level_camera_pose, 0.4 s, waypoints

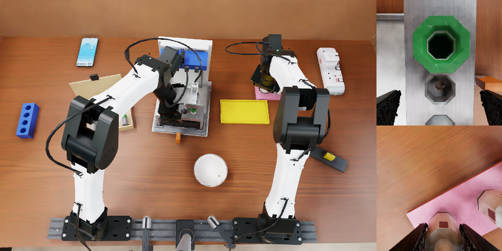R 285 840 542, 17 95 26, 86 -2 -51, 25. L -29 789 408, 34 94 -5, -10 -1 -99, 70. Camera 886, 0 91 41, 100 0 0
R571710386517595526586498449025 L493697352534594495490499401070

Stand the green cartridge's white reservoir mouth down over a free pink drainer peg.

R571712384517595525586498449000 L493697352534594496490499401066
